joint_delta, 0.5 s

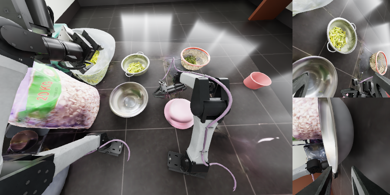R joints 11 136 96 -69 -67 -21, 352 -4 85, -31 88 -37, 11 -35 -93, 27. L joints 12 74 90 -59 10 -43, 342 273 363, 74 -2 -67, 52 -62 59, 86. Camera 68 -12 604, 43 11 -89, 20 -98 -3

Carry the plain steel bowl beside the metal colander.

R545471446642490618501 L500500500500500500501
